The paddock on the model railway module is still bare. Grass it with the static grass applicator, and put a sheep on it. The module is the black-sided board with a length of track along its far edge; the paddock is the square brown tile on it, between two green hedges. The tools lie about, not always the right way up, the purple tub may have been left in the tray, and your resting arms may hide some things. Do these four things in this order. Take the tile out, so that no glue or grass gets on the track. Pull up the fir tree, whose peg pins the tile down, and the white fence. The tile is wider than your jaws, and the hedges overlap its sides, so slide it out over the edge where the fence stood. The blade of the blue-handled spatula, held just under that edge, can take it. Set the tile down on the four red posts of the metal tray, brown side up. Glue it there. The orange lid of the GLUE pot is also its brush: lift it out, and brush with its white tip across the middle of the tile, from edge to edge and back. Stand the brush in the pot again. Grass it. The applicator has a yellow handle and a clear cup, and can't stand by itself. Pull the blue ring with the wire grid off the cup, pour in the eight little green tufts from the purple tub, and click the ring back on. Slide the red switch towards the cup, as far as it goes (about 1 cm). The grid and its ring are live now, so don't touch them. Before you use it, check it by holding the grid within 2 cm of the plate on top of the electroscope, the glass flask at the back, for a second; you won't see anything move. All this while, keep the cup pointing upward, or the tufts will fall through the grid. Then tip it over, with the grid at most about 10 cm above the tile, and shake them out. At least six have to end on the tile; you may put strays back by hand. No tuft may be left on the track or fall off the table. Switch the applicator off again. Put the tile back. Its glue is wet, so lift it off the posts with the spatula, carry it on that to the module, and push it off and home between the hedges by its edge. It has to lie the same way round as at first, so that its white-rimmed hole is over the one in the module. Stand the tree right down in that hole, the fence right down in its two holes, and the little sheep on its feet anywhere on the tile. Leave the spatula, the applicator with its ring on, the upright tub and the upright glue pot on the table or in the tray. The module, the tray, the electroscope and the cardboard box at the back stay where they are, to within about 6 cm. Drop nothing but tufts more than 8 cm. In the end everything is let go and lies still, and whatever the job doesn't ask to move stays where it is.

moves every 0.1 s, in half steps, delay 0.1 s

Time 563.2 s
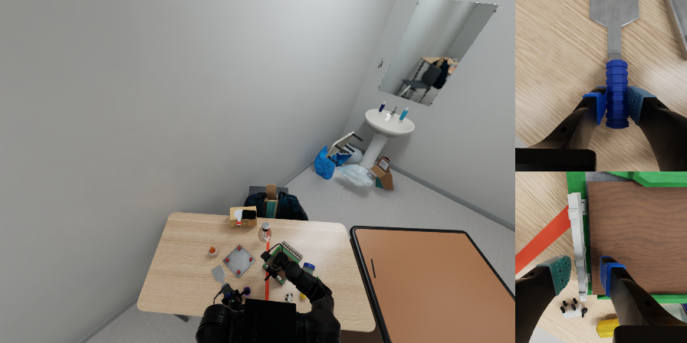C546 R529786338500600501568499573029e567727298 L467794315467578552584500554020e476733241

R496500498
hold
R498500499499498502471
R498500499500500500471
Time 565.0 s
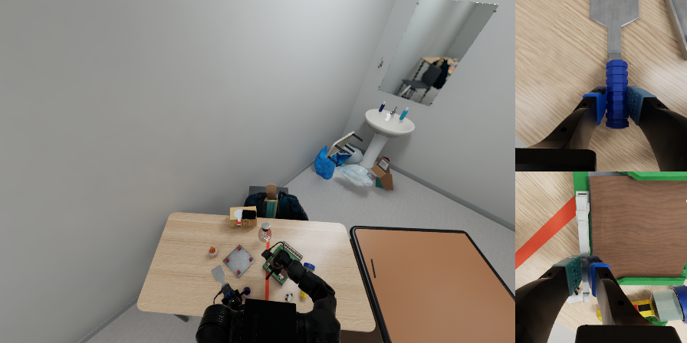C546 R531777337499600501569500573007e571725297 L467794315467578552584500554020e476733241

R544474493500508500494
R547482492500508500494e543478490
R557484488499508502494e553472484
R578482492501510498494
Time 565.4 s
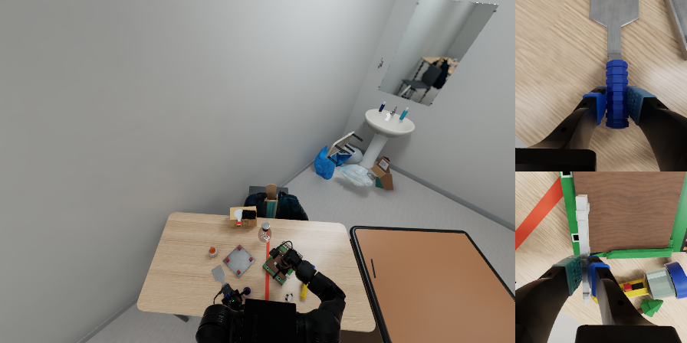C546 R540773335498600500572501569007e579722294 L467794315467578552584500554020e476733241

R577480494502512501494
R572482491501512503494
R575484488500512500494
R548490488498508499494
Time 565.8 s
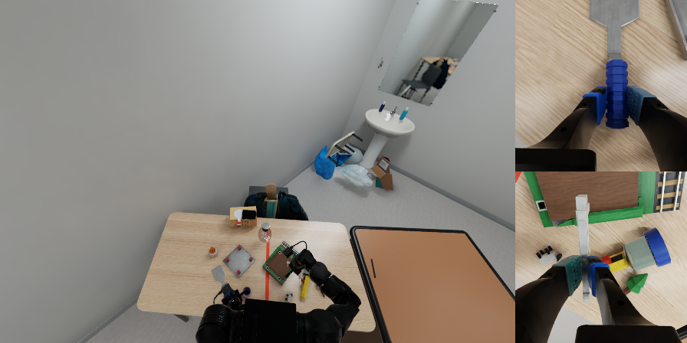C546 R557769334499600502578500562007e589716288 L467794315467578552584500554020e476733241

R547490490500508500494
R555488488499508502494
R576486487498512499494e538462470
R552490490497510501494e525470481
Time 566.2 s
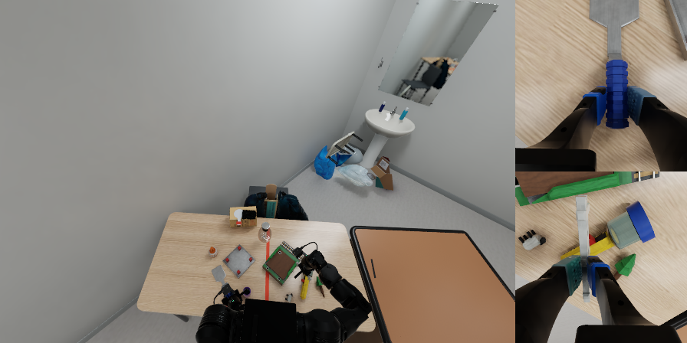C546 R567767332499600502582500558007e595712284 L467794315467578552584500554020e476733241

R554496491498510499494
R561498495500512500494
R579498490500516500494
R577512489498520499494
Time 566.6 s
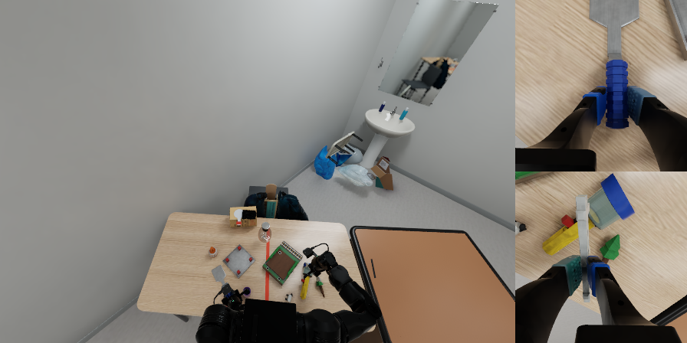C546 R577766332499600502585500553007e598708280 L467794315467578552584500554020e476733241

R574524490498522499494
R567530491498520499494
R560540492497520501494
R555552494497522501494
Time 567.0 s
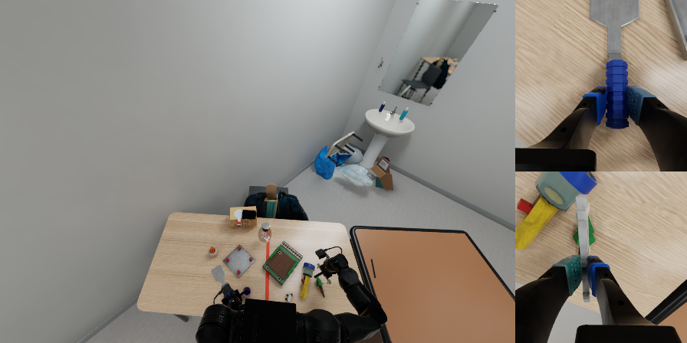C546 R593771331500600502592499539007e600706277 L467794315467578552584500554020e476733241

R551556492497522501494
R523536494496512503494
R519534494497510501494
R517536502499510502494
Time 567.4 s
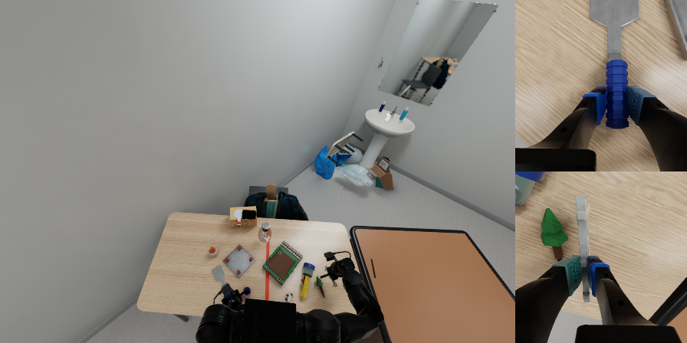C546 R601779331500600502596499529007e599709278 L467794315467578552584500554020e476733241

R523536498499510502494
R516530499499508502494
R509524500
R502522501
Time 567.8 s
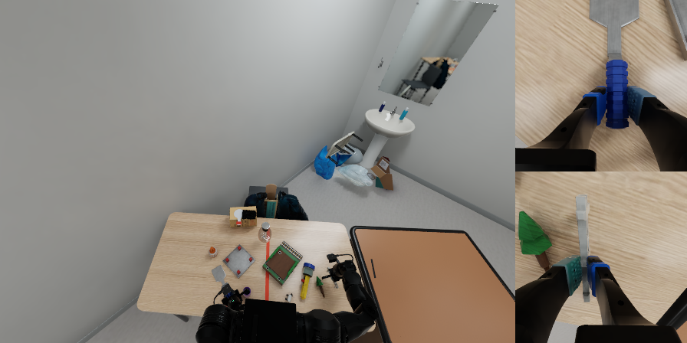C546 R605785330500600501597500524007e597711280 L467794315467578552584500554020e476733241

R499518502
R499514502502502501494
R499514502
R500510500
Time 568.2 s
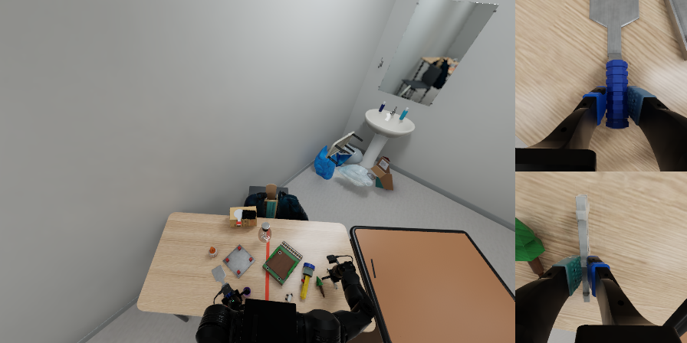C546 R606788330500600502597499523007e595713281 L467794315467578552584500554020e476733241

R496512498
R496512503
R495508502
R496502503
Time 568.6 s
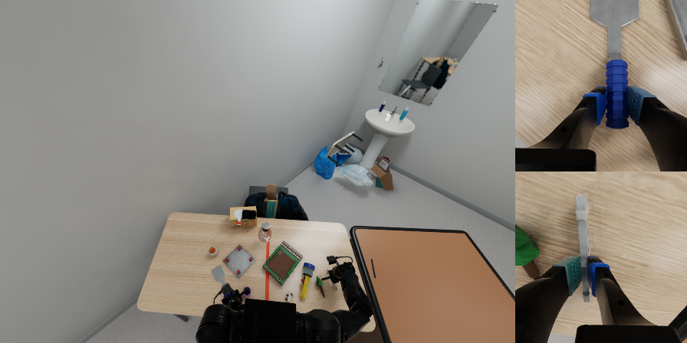C546 R606790330500600501597499523007e594714282 L467794315467578552584500554020e476733241

R496498503
R496498503
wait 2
R497500501500500500522
R499500502500500500522
R499500502500500500517
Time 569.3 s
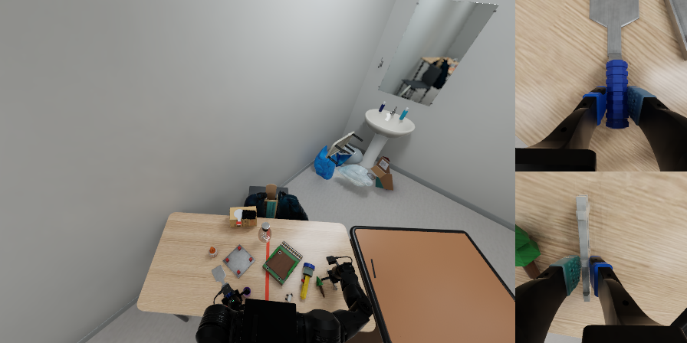C546 R605790330500600501597499523025e594714282 L467794315467578552584500554020e476733241

hold
hold
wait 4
R501486498500502500500 L501488498
R503472495 L504474496497502501490
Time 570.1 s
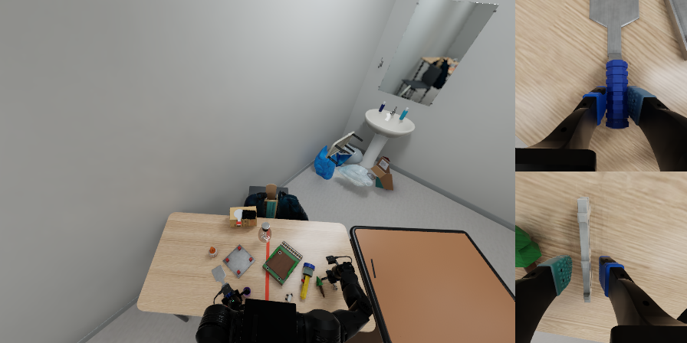C546 R605790330500600501597500523027e595713282 L467794315467579552584499554020e476732240

R498454499 L509456496499508502490
R495444502500500500500 L509444496500512500490
R468444515504492506500 L514436494500522500490
R451446527509486509500 L521430493500532500490
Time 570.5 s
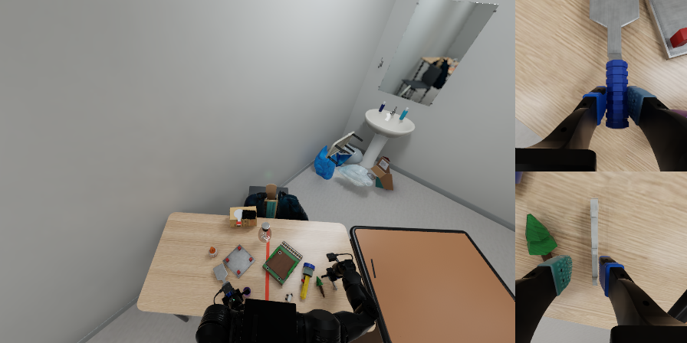C546 R602781331498600501597502525027e597710280 L470784315471579554588500547020e473730237

R436464530509482509500 L522442491499532502490e479476470
R431478530509482509500 L518454491499528502490e491478473
R431486526506482510500 L519464489498524499490
R453490519505488507500 L510476494500516500490
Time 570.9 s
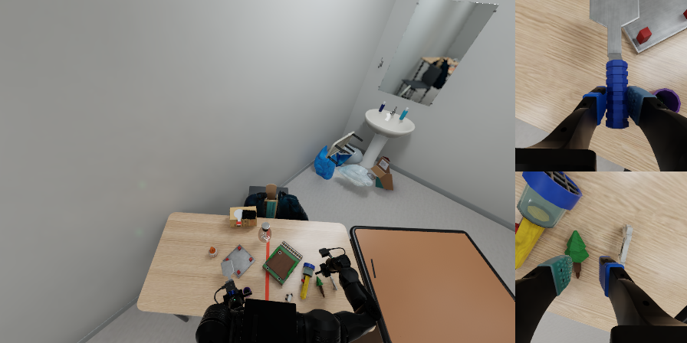C546 R591776335492600505594506535027e598709280 L474775314482580558595500530020e468727233

R453492521506488505500 L512482495499518502490
R441492524507484508500 L515484492499522502490
R428492529508478511500 L520480492499526502490
R428498529508480511500 L519486489497528501490
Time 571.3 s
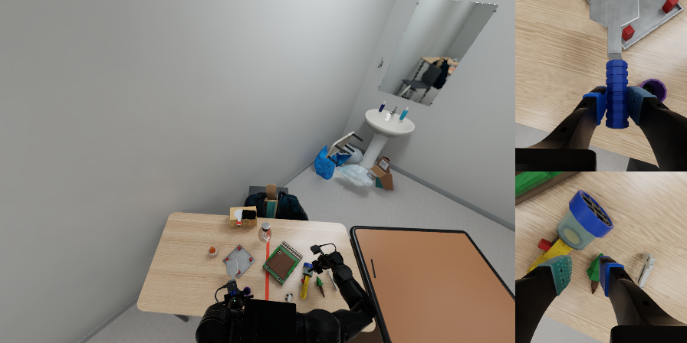C546 R578774340485598509588510546027e595712283 L478771312491580559599500515020e464725231

R429504529509482509500 L522492491497528501490
R429508529508482511500 L521496490497528501490e479490496
R430514528506482510500e465528525 L521496490498528499490
R432518529507482508500e462528526 L518496491498526499490
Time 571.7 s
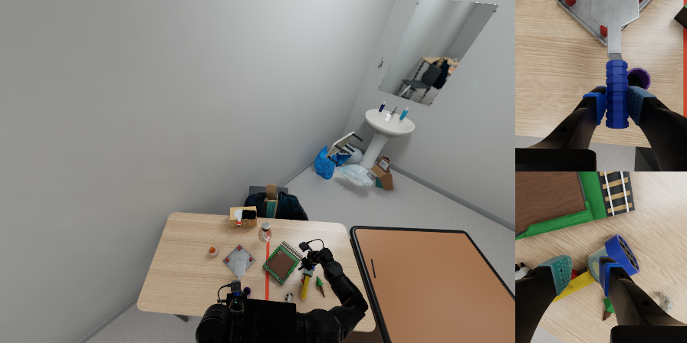C546 R565776346478597511581512558027e590716288 L483770311503581559600500495020e459723231

R428518527508482511500 L515496492499524502490
R458512517504490506500 L510496494499516502490
R458512517504490506500 L513496496500520500490
R446516522507486508500 L521494495500526500490
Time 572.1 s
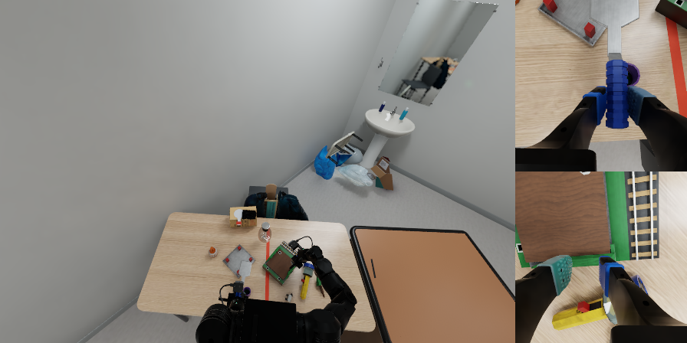C546 R554779350471595513575514565027e584720293 L485769310510581558598501482020e455722232

R443516521504486509500 L520494496499526502490
R451514518504488506500 L522502496500530500490
R460512518504490504500 L527512496500536500490
R475508510503492504500 L529528492501540503490
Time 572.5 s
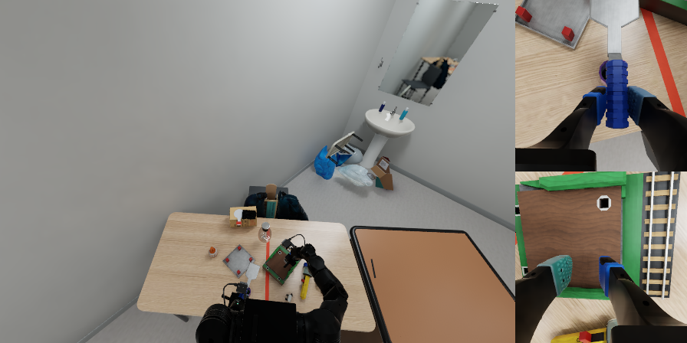C546 R545781354466593513568515571027e579721296 L489769308521582554593500464020e452722233

R491502504 L526536493499536502490
L515526496499524502490
L511520501502518501490
Re509488504 L512520499503516499490
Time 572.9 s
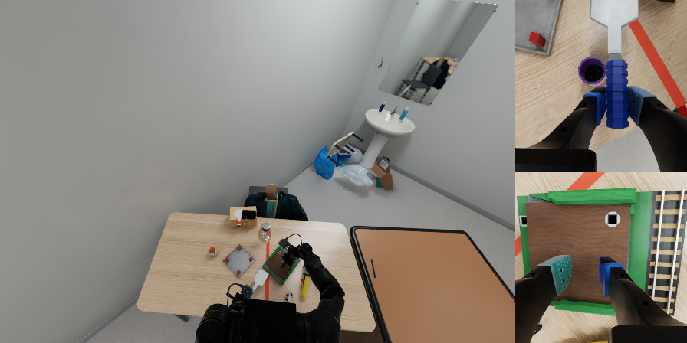C546 R542782354464592513566516573027e577721298 L494775307532582548583501444020e448723238

Re510486507 L510522498500514500490
R506500501 L507518499500512500490
L508514502500510500490
L506514501499510502490
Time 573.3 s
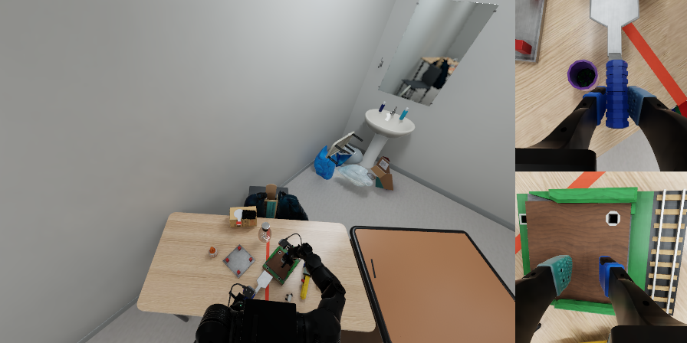C546 R542782354464592512565515574027e577720298 L496779306535582544578500438020e447725240

L506512501502510501490
L506512501502510501490
L504510500502510501490
L503504504
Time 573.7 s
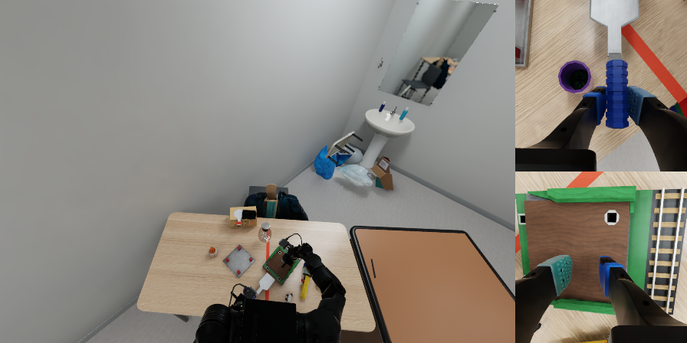C546 R542782354464593512566515574027e578720298 L498782305538582542574500433020e446725242

hold
hold
hold
hold
R500500500500500500540 L502504501
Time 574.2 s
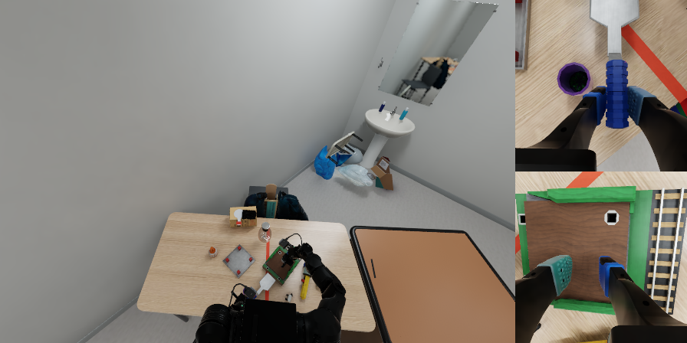C546 R542782354464593512566515574027e578720299 L498782306538582542573501432020e446726242

R500500500500500500540 L504506502501498498490
R500500500500500500540 L503510504
R500500500500500500536 L500512504
R500502500500500500524 L502512505
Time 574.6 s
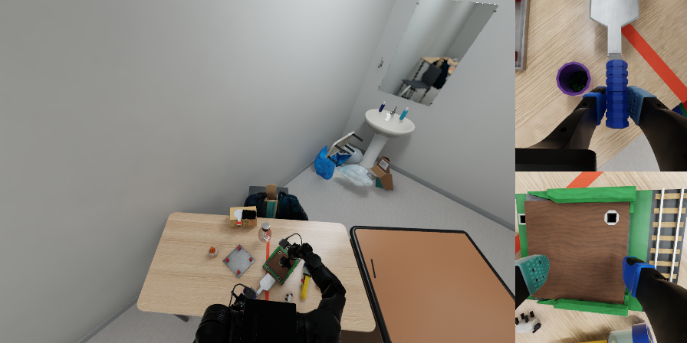C546 R542782354464593512566515574078e578720299 L497783306538582542573501432020e446726243

R500502500500502500510 L504510506501500498490
R499508497 L506506505
R497516492497500501500e500496504 L504504504
R496522494e496496507 L505502503
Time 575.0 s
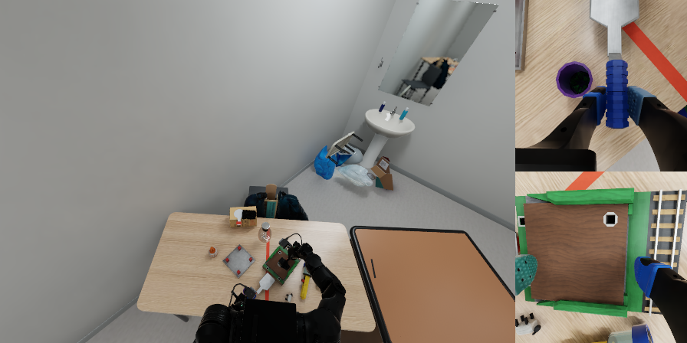C546 R541783354463592513566516573094e577720299 L497785307538582543573501432020e447727243

R500526496 L504500502
R499520502 L504498500
R492520498 L504498500
R491516496
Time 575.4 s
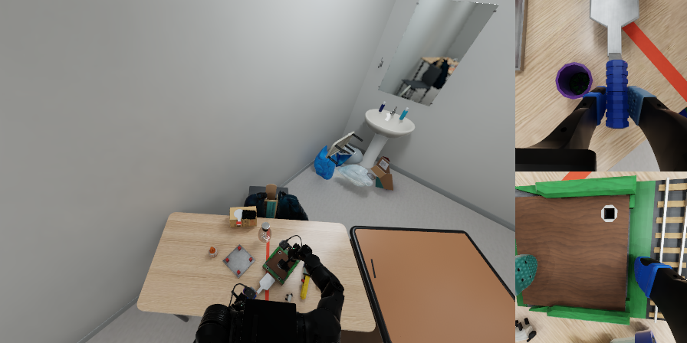C546 R542787354464592513567516572094e576720300 L498786307539582543573501432020e447727244

R490510493
R493508487
R496508485499500497500
R492510480
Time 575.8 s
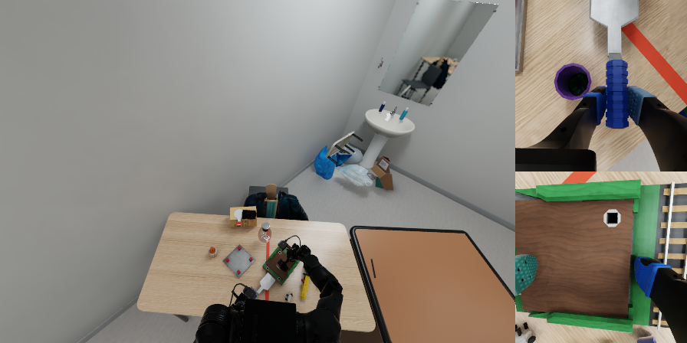C546 R540787354464592514567516573094e576720300 L498786307539582543573501432020e447727244

R488508479
R486508475
R484508474
R484508474
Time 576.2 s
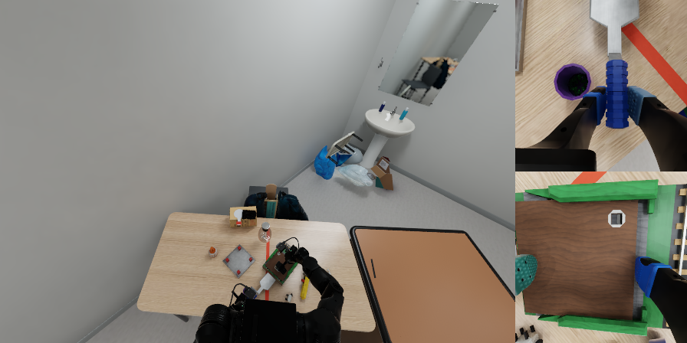C546 R538788351465593514567514572094e577721298 L498786307539582543573501432020e447727244

R482506473
R484506474
R486506475
R486506475
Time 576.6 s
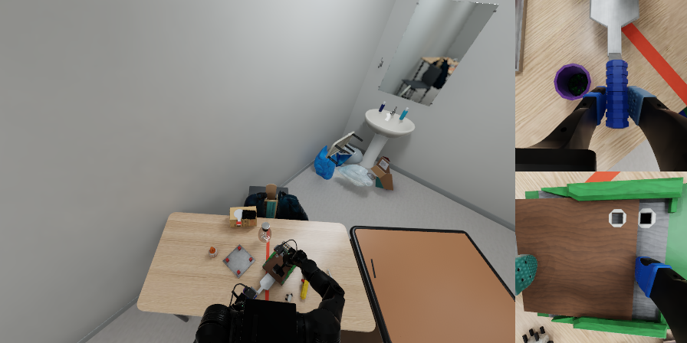C546 R535788348465593514567514573094e577722296 L498786307539582543573501432020e447727244

R486506475
R486506475
R484506474
R484506474
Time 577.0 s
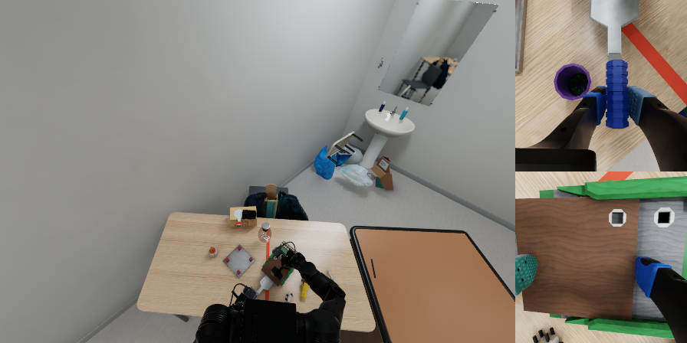C546 R532788345465593514567515572094e578723295 L498786307539582543573501432020e447727244

R484506474
R484506474
R484506474
R484506474
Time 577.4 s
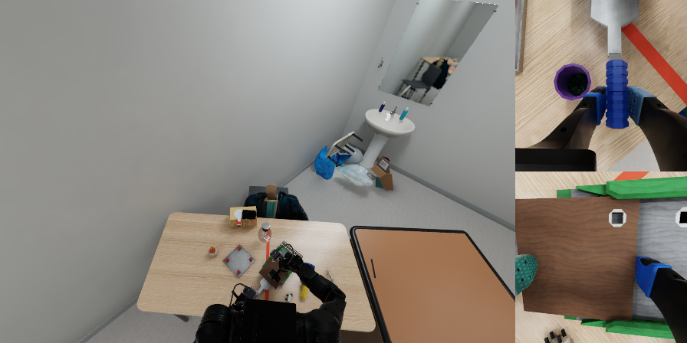C546 R529788342465592514567515572094e578724293 L498786307539582543573501432020e447727244

R486506475
R484506474
R481504475
R479504474499498502500
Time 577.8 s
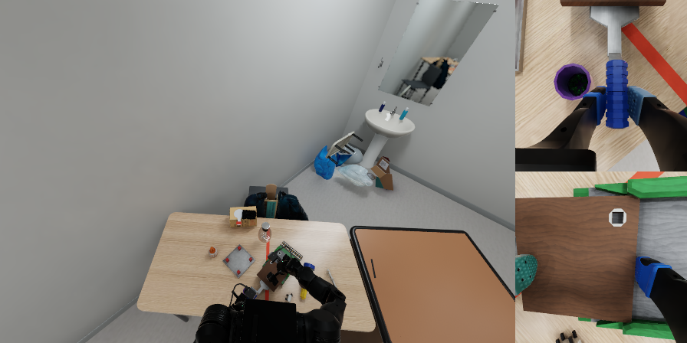C546 R527788338465593514568515572094e578725292 L498786307539582543573501432020e447727244

R477504475
R479504474
R479504474
R481504475
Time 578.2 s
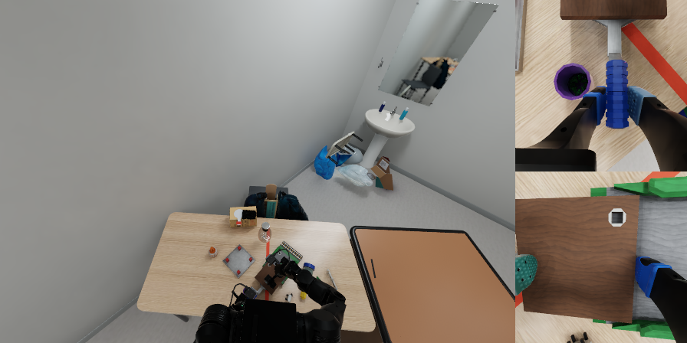C546 R524788336465592515567514572094e578725291 L498786307539582543573501432020e447727244

R483504476
R486504479
R487504480e493512487
R487504480e491514487
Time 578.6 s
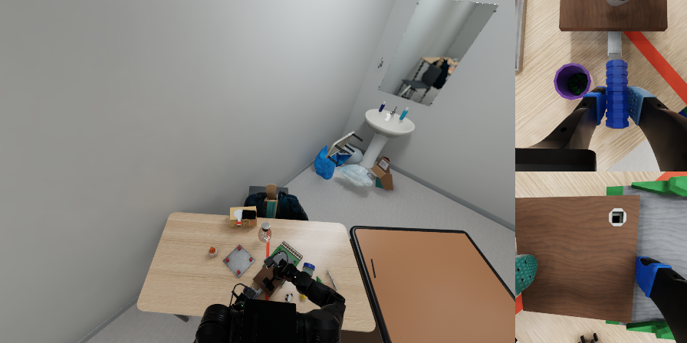C546 R522788333465593515567513573094e578726290 L498786307539582543573501432020e447727244

R487504482
R487504485
R490504484
R491504487
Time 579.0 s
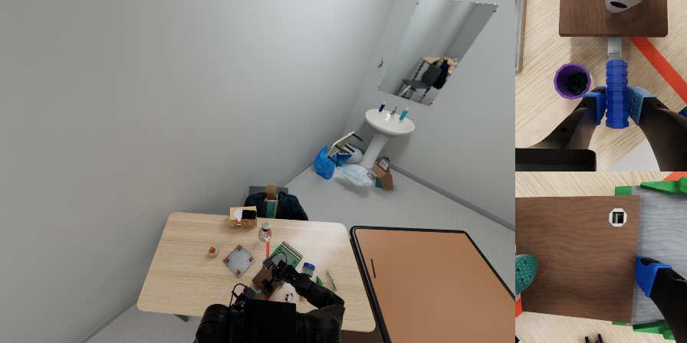C546 R520788332465592515567514573094e577728288 L498786307539582543573501432020e447727244

R495504488
R496504491
R496504491
R496504491
R496504491
R496504491
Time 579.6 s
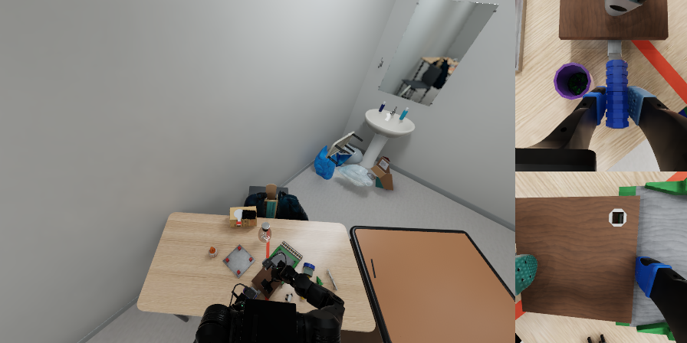C546 R520788331465592515567514573094e577728288 L498786307539582543573501432020e447727244

R497504492
R497502492
R499502493
R500502496
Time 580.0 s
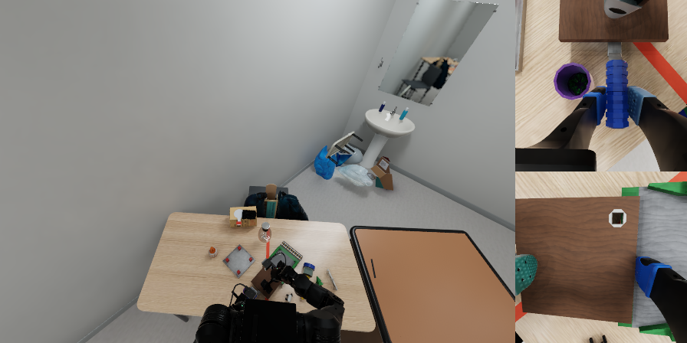C546 R519788331464592515567514573094e577728288 L498786307539582543573501432020e447727244

R502502496
R502502496
R507496504
R511488510
R513470518
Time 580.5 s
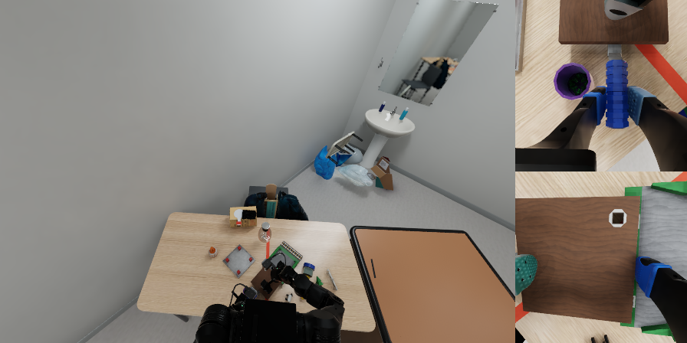C546 R519788330464592512566517573094e577728288 L498786307539582543573501432020e447727244

R518454527
R517438533507502499500
R513426536511502501500
R511432532511502501500 L496494500498498499490
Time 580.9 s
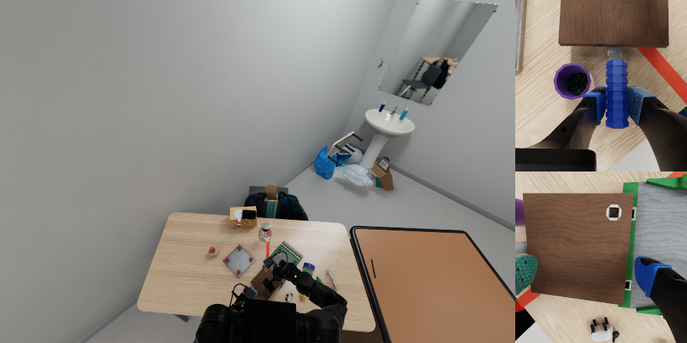C546 R522780330464593509566518573094e580726289 L498786307539582543573501432020e447727243

R512444530509504500500 L493486501
R507466526507504499500 L495474502
R504480522507502499500 L495470502
R503488517506502501500 L492468507
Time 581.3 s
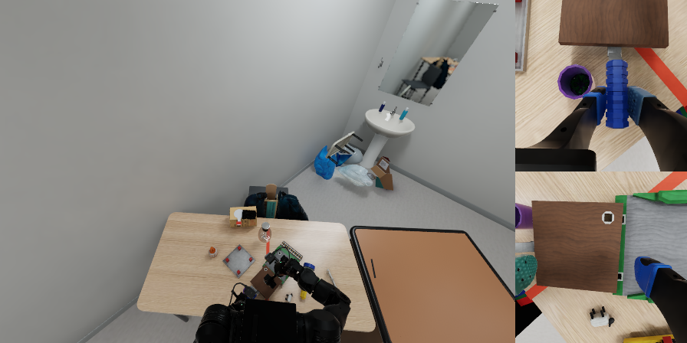C546 R522774332464593510566517573094e582724290 L498783307539582542574500433020e447727243

R503488517506502501500 L486468511
R504488518506502501500 L469478527
R504488518506502501500 L456486538504502500490
R502492514 L439496550
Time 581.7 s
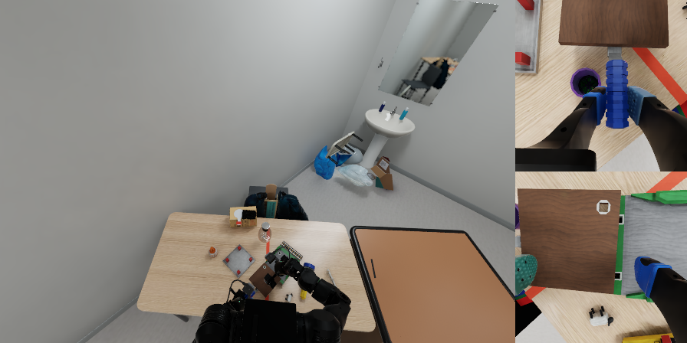C546 R523774333464593511567517573094e582723290 L495778309540582542574498433020e444725244

R500494509 L436500555
R500498504 L452500543
L452498543
L448498546504500497490
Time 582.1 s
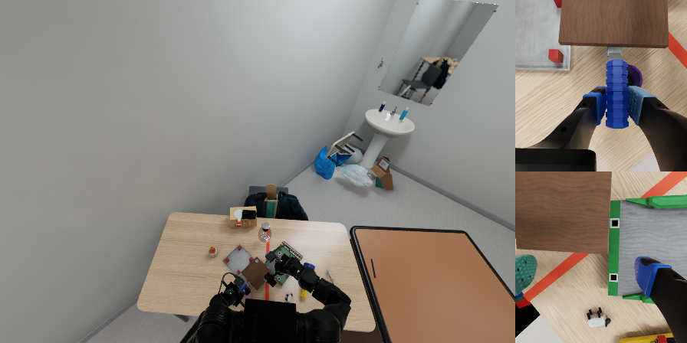C546 R523773334464592512567516573094e582723290 L485778317541581542573498432020e439724249

L452498543
L451500545
L450498546
L453496544
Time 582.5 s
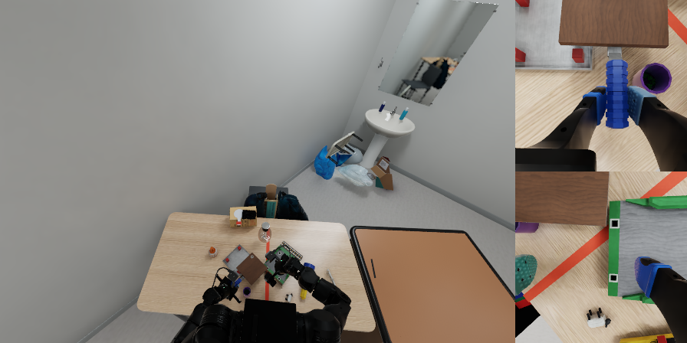C546 R523773334464592512567516573094e582723290 L476779324541581542573498432020e437724253

L451496545505498503490
L456498543
L450498542504498500490
L458500535e479486530
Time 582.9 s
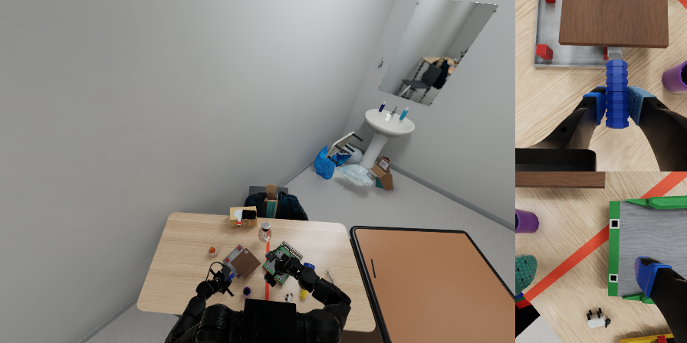C546 R523773334464592513567516573094e582723290 L467781331540581543574499432020e435723258

L467502526505500498490e478484527
L468504520
L474502516
L481500515
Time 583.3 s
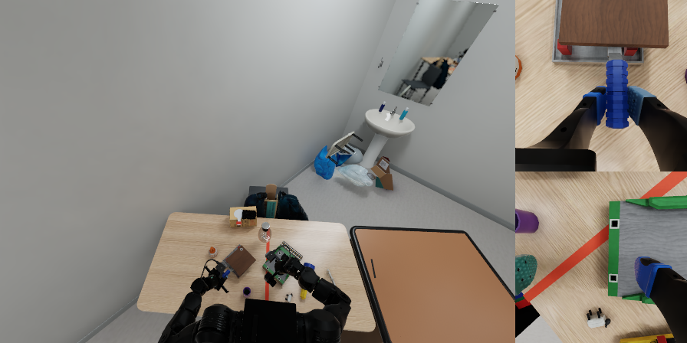C546 R523773334464592513567516573094e582723290 L462782334541580544574499432020e432722261

L485500513504502500490e485486517
L486500511e484484519
L481502511
L480500513503498499490
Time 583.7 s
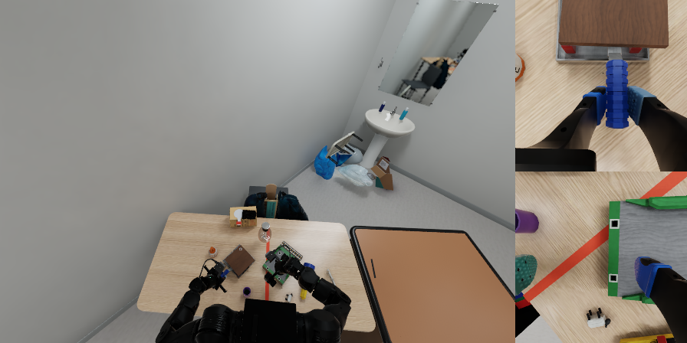C546 R523773334464592513567516573094e582723290 L460783335542579544573500431020e431721264

L486498511
L492498507
L496494507e491490509
L498494508e491490509
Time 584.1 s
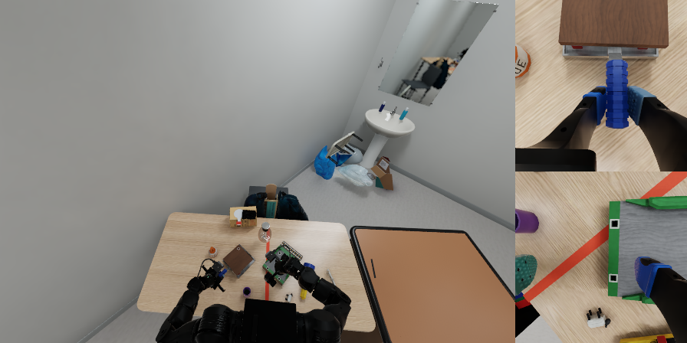C546 R523773334464592513567516573094e582723290 L458784335542579545573499432020e430720265

L495494506
L496494507
L496494507
L498496504
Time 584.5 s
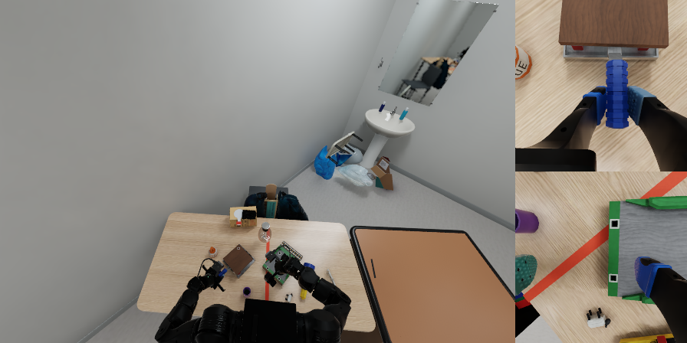C546 R523773334464592513567516573094e582723290 L458784336542579545573500432020e430719265

hold
hold
hold
hold
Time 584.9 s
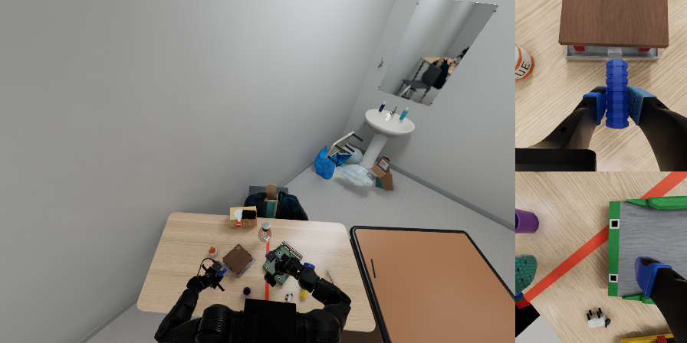C546 R523773334464592513567516573094e582723290 L458783336542579545573500432020e429719266

hold
L504506502
L508512502500496500490
L510518503
L513522500499494502490
